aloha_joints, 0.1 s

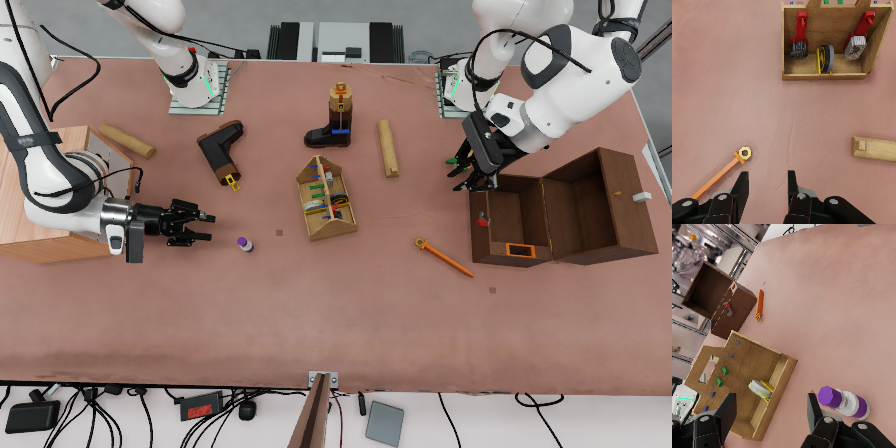R joints -21 29 24 -110 61 117 -72, 600 -304 194, -2 89 -46, 52 -38 -77, 63. L joints -27 -8 11 -133 -24 133 75, 497 321 287, 9 -36 -93, -97 -24 0, 36. Camera 836 32 936, -32 -1 -95, -2 100 0
[-0.471, -0.143, 0.196, -2.315, -0.411, 2.329, 1.308, 0.40, -0.359, 0.511, 0.416, -1.920, 1.060, 2.039, -1.251, 0.71]

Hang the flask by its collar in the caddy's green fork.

[-0.471, -0.140, 0.196, -2.315, -0.412, 2.332, 1.308, 0.40, -0.378, 0.560, 0.439, -1.914, 1.085, 2.072, -1.555, 0.72]
